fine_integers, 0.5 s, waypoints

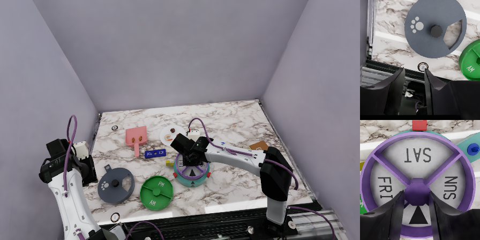R 296 -5 107, 52 -3 -85, -6 -100 0, 36. L 205 415 204, 40 12 -91, 28 -96 0, 29. Camera -100 73 882, 65 -4 -76, -9 -100 -2
29615,-472,10739,30045,-885,8509,3598,20484,41499,20444,-29778,-4234,-6517,2927

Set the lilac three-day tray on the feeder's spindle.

29624,-548,8925,30030,-862,8494,2332,20495,41498,20445,-29778,-4207,-6526,2958
